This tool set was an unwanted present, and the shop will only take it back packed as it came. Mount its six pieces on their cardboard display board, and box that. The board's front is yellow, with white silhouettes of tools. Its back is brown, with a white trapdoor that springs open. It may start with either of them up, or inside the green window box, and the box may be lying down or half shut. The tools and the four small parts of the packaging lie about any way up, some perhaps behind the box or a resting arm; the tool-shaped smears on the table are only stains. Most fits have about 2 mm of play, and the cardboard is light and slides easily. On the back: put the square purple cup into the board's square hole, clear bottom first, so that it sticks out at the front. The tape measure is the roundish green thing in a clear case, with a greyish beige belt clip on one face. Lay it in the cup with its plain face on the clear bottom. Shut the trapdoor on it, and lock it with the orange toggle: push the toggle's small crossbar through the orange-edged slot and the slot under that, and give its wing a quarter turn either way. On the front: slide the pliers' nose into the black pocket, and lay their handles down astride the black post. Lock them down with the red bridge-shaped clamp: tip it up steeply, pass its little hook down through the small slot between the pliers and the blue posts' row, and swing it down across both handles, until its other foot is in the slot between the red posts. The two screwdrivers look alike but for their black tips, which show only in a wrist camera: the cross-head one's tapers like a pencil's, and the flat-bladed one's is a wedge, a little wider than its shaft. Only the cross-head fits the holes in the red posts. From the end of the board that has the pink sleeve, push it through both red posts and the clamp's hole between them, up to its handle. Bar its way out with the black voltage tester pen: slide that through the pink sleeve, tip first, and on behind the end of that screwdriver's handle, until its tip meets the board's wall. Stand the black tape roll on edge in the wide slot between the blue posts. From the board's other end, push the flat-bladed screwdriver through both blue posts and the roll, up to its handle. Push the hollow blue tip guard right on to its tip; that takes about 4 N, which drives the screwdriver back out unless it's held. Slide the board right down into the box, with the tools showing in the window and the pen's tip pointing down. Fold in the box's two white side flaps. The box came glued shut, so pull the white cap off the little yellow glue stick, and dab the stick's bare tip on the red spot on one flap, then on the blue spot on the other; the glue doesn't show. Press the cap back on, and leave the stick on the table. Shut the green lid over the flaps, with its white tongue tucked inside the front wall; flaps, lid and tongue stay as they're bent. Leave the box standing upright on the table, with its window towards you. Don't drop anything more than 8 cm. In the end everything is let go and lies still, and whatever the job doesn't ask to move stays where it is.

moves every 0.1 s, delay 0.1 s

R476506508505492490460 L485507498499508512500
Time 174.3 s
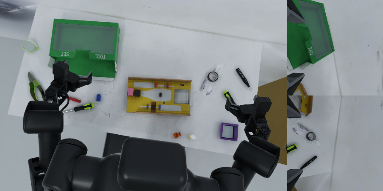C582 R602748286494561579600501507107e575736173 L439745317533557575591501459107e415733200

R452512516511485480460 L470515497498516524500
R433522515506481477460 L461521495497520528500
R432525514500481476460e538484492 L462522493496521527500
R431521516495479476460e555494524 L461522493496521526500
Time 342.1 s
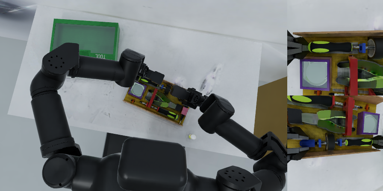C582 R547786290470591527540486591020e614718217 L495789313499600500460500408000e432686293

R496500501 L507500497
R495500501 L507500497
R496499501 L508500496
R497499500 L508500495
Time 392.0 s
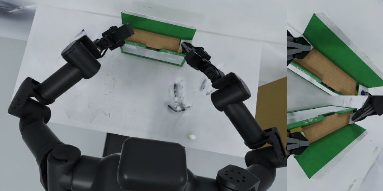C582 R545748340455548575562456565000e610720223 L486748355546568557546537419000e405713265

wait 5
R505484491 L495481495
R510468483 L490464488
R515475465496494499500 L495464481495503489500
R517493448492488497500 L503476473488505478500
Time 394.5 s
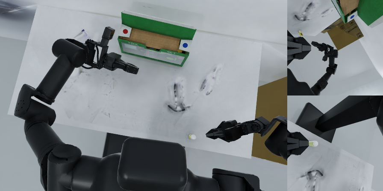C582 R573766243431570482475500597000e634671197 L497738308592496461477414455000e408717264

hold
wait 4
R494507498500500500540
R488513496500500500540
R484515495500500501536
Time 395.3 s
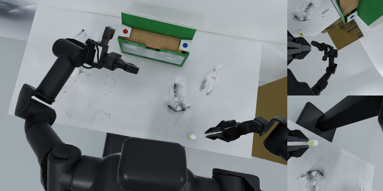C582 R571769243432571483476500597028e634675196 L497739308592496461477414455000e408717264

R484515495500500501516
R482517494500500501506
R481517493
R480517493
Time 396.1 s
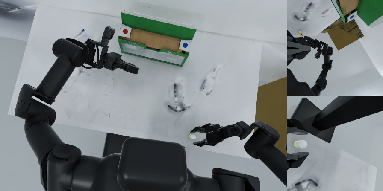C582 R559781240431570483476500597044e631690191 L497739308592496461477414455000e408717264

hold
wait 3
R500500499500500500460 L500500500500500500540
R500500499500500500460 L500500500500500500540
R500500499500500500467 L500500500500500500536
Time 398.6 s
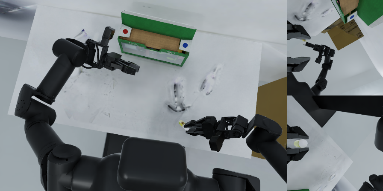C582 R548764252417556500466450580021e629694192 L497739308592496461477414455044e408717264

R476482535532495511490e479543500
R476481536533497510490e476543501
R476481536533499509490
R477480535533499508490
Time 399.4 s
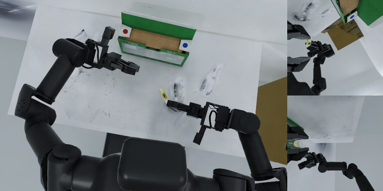C582 R526750279407518533478403492021e608725192 L497739308592496461477414455044e408717264

R476478532534507503490
R475478530533507502490
R484486517518504501490
R493494503504501502490
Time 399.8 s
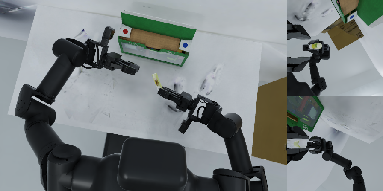C582 R518744290410501544477413457021e598732191 L497739308592496461477414455044e408717264

hold
hold
R500499502
R500499502
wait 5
L514499495
L528499489
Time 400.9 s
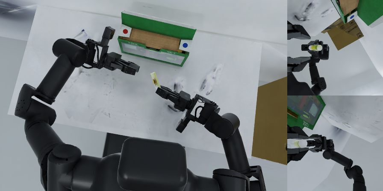C582 R517743290410499545478413455021e596733191 L498739308592496462478414455044e409718264

L532497486
L528497487
L525497489
L523498489
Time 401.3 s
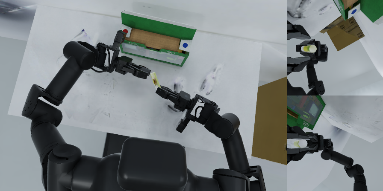C582 R517743290411499545478413455021e596733191 L510738304592496462478414455044e413722263

L513498493
L504498497
hold
hold
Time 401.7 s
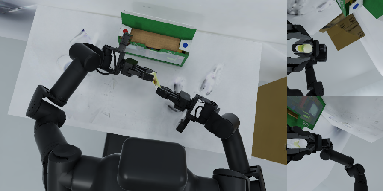C582 R517743290411499545478413455021e596733191 L514738302592496461477414455044e415723263

hold
L500500499500500501460
L500500499500500501460
L499499500500500500468
L499500500500500500480
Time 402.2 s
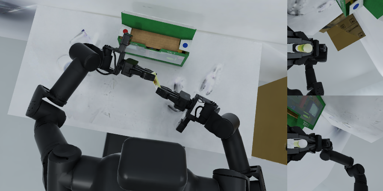C582 R517743290411499545478413455021e596733191 L514738301592497461478414455022e415723263

L499500500500500500480
L499500500500500500480
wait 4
R502501497 L499499502
R503502494 L498498504
R503503495 L499499504
R504504495 L498499507
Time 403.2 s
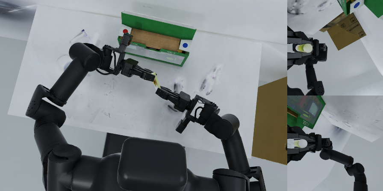C582 R517743289411498545479413455021e596733190 L514737301592496460477413456022e415723263

R504505494 L497499509
R503503495 L499499505
R503502496 L499499504
R502503495 L499499504
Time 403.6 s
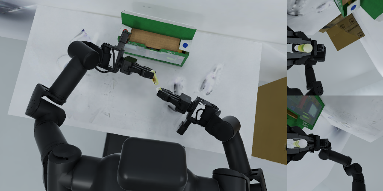C582 R518744287410499545479413455021e597732188 L513737303592496461478414455022e415722264

R502503495 L499499504
R502502496 L500500502
R501501498
hold
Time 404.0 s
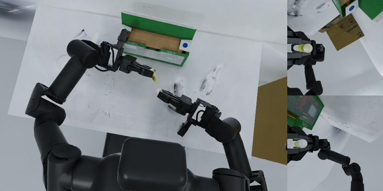C582 R519745286411499545479413455021e597732187 L513736305592496461478414455022e415722265

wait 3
L490498517510494505490
L479495535521489510490
L473490543527488511490
L474490542527490512490
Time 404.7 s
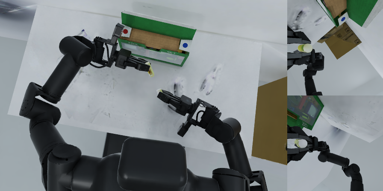C582 R519745286410499545479413455021e598732187 L507736314595512472492422438022e411718265

L474490541526491514490
L474490542526492515490
L474489542526494515490
L474490541525495516490e486475508
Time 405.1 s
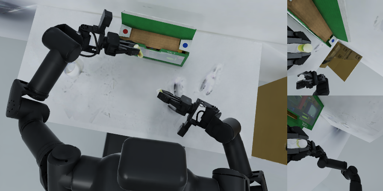C582 R519745286410499545479413455021e598732187 L496734332592539494515452413022e403711266

L475491540524496518490e489474509
L475492540524498520490
L483501536519499516490
L489511531513499511490
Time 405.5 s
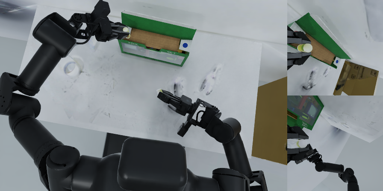C582 R519745286410499545478413455021e598732187 L485732351576562519528494404022e400702270

L495511515505500505490
L500503503
hold
hold
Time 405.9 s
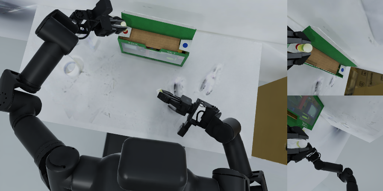C582 R519745286410499545478413455021e598732187 L483735355573564521528500404022e401701271

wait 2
L500502501
L501505502
L501506503
L501507502
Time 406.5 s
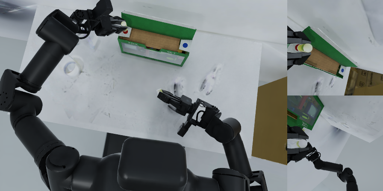C582 R519745286411499545478413455021e598732187 L484735356574564522528500404022e402702271

L500504501
L500504501
L500506501
L501507501
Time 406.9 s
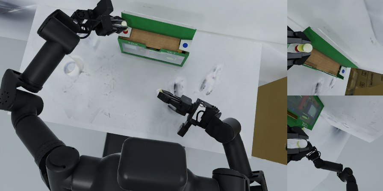C582 R519745286411499545478413455021e598732187 L484737357574564522528500404022e402702272

L500507500
L500507499
L500507499
L500507499
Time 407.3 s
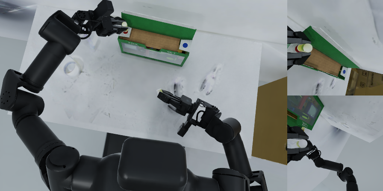C582 R519745286411499545478413455021e598732187 L484739357574564521528500404022e403703272

L500507500
L499507500
L500500500
L500500500500500500490
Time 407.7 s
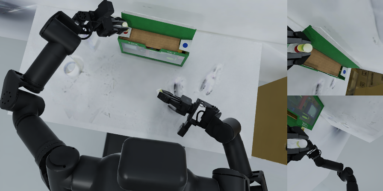C582 R519745286411499545478413455021e598732187 L484740357574564522528500404022e403703271

hold
hold
hold
hold
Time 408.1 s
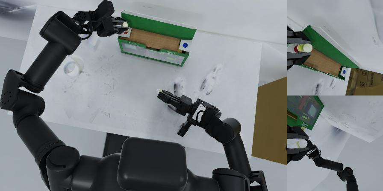C582 R519745286411499545478413455021e598732187 L485740357574563522527500404022e403703272

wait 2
L498490495499500502490
L498479491499500503490
L524479488
L550485486
L566493481
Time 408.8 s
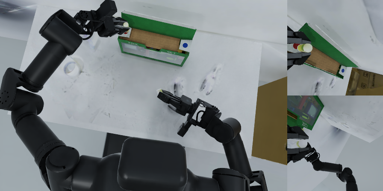C582 R519745286411499545478413455021e598732187 L489735354572566522529500404022e404702273

L567496482
L568497482e537506520
L568497482e540504519
L567498483
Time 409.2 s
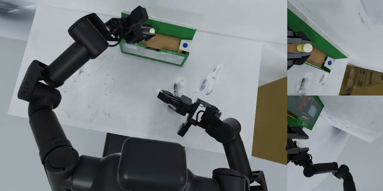C582 R519745286411499545478413455021e598732187 L516735347572566522529500404022e418707280

L567499483
L566499482
L566498483
L539498490
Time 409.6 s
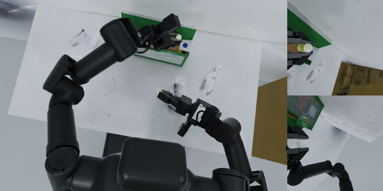C582 R519745286411499545478413455021e598732187 L542735340572566521528500404022e436710284

L513498496e509495504
L499499502e499495503
hold
hold
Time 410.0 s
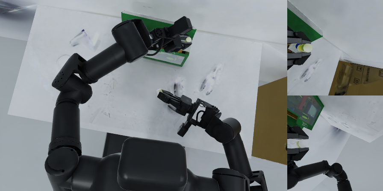C582 R519745286411499545478413455021e598732187 L549735338572566521528500404022e443709286

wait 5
L500502501
L500505502500500501490
L500507503
L500506503
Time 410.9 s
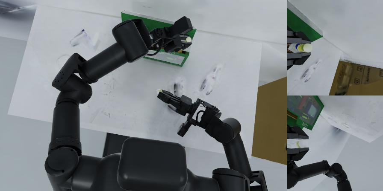C582 R519745286411499545478413455021e598732187 L549736339572566521528500404022e443709286

L500506502
L500507502
L499507501
L499507500
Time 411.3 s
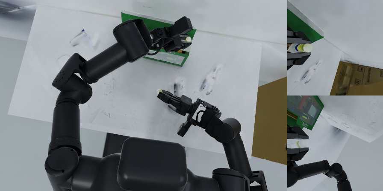C582 R519745286411499545478413455021e598732187 L549737340572566521527501404022e443709286

L499507500
L499507500
L499507500e497497501
L500507500e497497502
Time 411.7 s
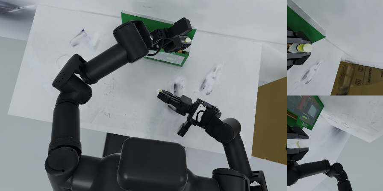C582 R519745286411499545478413455021e598732187 L549739340572566521527501404022e443710285

L500500500
L500500500500500500490
hold
hold
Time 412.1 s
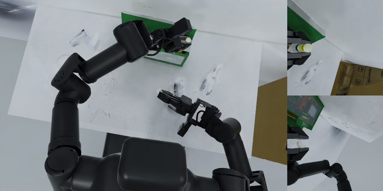C582 R519745286411499545478413455021e598732187 L549739340572566521527501404022e442709286

hold
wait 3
L496488494498500499490
L492476488497500498490
L484479485491500490490
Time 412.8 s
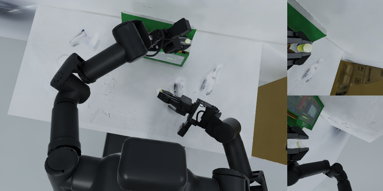C582 R519745286411499545478413455021e598732187 L548738338573566519527498404022e440710285

L476490481484501484490
L468503481479501483490
L469501481479502482490
L466502480476504482490
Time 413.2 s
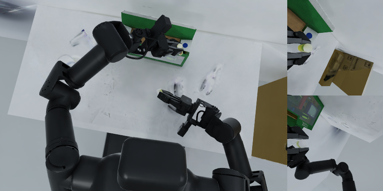C582 R519745286411499545478413455021e598732187 L537733328588548500519466408022e428715278

L463503478473505482490
L462505479472506484490
L462505478472507485490e478500487
L462504478472509486490e482496493
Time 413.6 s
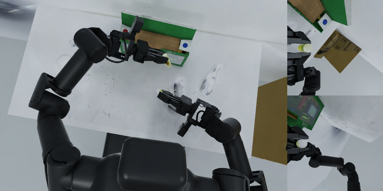C582 R519745286411499545478413455021e598732187 L524733318595523478499433425022e419718271

L462506478472511487490
L479510474480508492490
L494513471489504496490
L500507479495503498490
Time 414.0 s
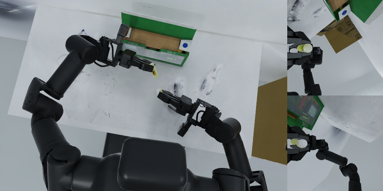C582 R519745286411499545478413455021e598732187 L513736307593497462478414453022e414718268

L500502493
L501498500
L501498500
L500498500
L500498500
L501498500
L501498500
L500498500
L500498500
L501498500
L501498500
L501498500
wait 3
R500500502
R499499505
R498499506
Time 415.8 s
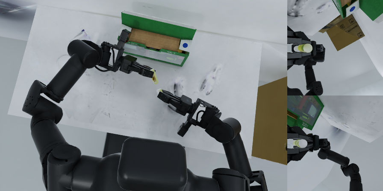C582 R519745286411499545478413455021e598732187 L513737305592496461478414455022e414719266

R497499504
R497499503
R497499504
R496499505
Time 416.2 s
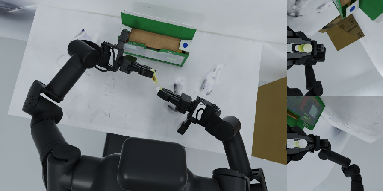C582 R519744288411499545478414455021e597732189 L513737305592496461478414455022e414719266

R497499504
R497498503
R497498505
R497497506
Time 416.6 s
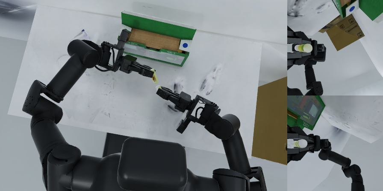C582 R518744290410499545478413455021e597733190 L513737305592496461478414455022e414719266

R498498504
R498499504
R498499505
R498499505
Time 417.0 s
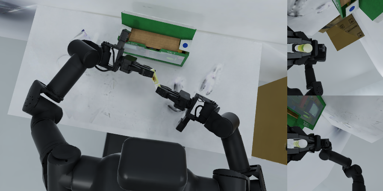C582 R517743291410499545478413455021e596733192 L513737305592496461478414455022e414719266

R498499504
R498499504
R498499505
R498499505
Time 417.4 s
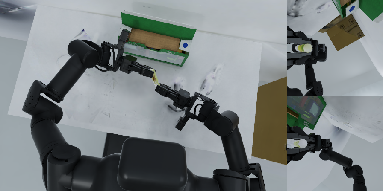C582 R516743293410499544478413455021e596734193 L513737305592496461478414455022e414719266

R498498505
R498498505
R498498506
R498498506
